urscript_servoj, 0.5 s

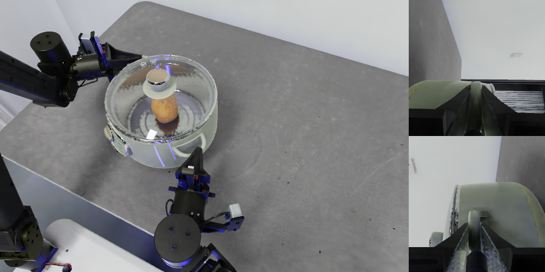R joints 70 113 46 67 53 89, 290 69 158, 96 28 -4, -4 0 -100, 12. L joints 26 117 56 63 75 -88, 459 319 161, 63 -78 -2, -1 -3 100, 12. Camera 86 -41 606, 47 22 -85, 43 -90 0
servoj([1.2199, 1.9720, 0.8008, 1.1666, 0.9266, 1.5618]) # right
rq_move(220) # right
servoj([0.4465, 2.0458, 0.9724, 1.1072, 1.3076, -1.5442]) # left
rq_move(220) # left

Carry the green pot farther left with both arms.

servoj([1.2738, 2.1524, 0.9489, 1.1444, 0.9896, 1.5788]) # right
rq_move(255) # right
servoj([0.5465, 2.1702, 1.0059, 1.1910, 1.4172, -1.5744]) # left
rq_move(255) # left
